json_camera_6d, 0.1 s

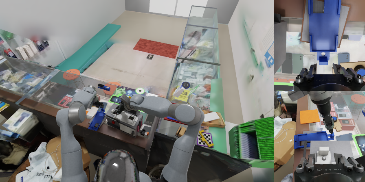R -175 155 1146, -60 28 75, 43 -67 60, 45. L -328 153 1318, 7 46 89, -96 -20 18, 41. Camera 1154, 1 -67 -74
{"right": {"position": [-0.175, 0.155, 1.146], "rotation": [-0.672, -0.685, -0.282, 0.431, -0.671, 0.603], "gripper": 0.045}, "left": {"position": [-0.328, 0.153, 1.318], "rotation": [-0.260, 0.865, -0.430, -0.963, -0.201, 0.178], "gripper": 0.041}}

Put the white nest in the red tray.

{"right": {"position": [-0.184, 0.159, 1.157], "rotation": [-0.669, -0.687, -0.285, 0.431, -0.670, 0.604], "gripper": 0.045}, "left": {"position": [-0.328, 0.152, 1.318], "rotation": [-0.260, 0.865, -0.429, -0.963, -0.201, 0.178], "gripper": 0.042}}
